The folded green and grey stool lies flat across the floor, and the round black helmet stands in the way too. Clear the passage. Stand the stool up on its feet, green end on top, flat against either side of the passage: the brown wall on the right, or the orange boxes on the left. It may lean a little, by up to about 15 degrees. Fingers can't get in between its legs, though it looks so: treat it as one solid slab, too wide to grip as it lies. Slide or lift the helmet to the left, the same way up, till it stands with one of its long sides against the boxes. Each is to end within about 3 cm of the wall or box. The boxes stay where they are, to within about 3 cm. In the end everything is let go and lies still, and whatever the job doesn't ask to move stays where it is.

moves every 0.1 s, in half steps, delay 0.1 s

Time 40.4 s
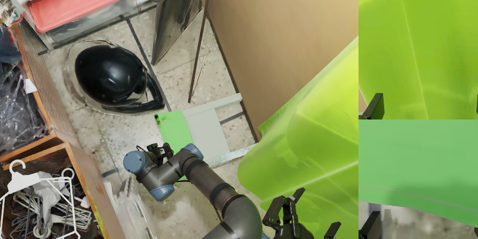C577 R487949307532594512536500407088 L569719260561533572573514433088

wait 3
R494488499
R489478499
R483468499499498502500
R483468499
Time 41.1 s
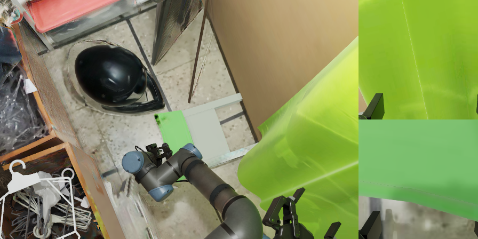C577 R486947306532594512536499407088 L569719260561533572573514433088

R483468499
R483468499
R485470499499500502500
R487470505500498504460
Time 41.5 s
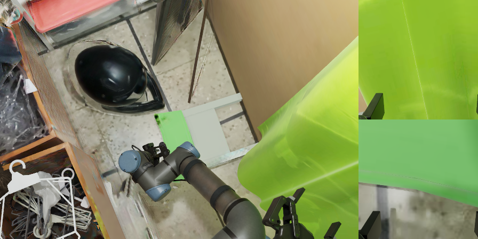C577 R484941306532594511536499407088 L569719260561533572573514433088

R491470514499496506460
R493470519498496508460
R492470521497496507460
R493470519497496507460
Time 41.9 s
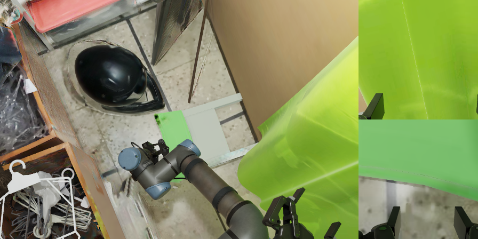C577 R482936308528595511538499408049 L569719260561533572573514433088

R493468519499496506460
R495470520499496506471
R493474523499496506487
R494478528497496505500
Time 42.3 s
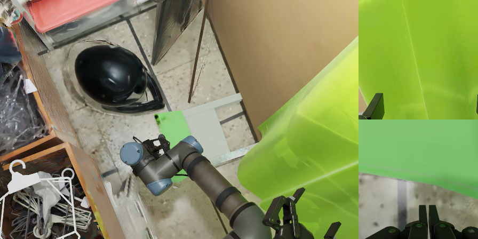C577 R481931311524596510541500409002 L569719260561533572573514433088

R493480530498496508500
R493482530498496508500
R495484531498494508500
R492482532499494506500
